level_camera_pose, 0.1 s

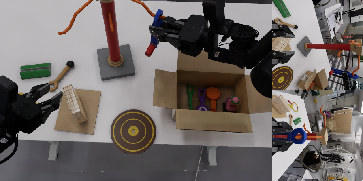R 54 547 417, -84 29 46, 48 0 88, 19. L -222 640 275, 45 50 74, 85 0 -53, 37. Camera 861, 0 91 40, 100 0 0
R514637354416529546548500588019 L444660319545550574585500447037

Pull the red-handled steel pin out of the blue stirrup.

R513637355416529546548500588000 L444660319545550574585500447036
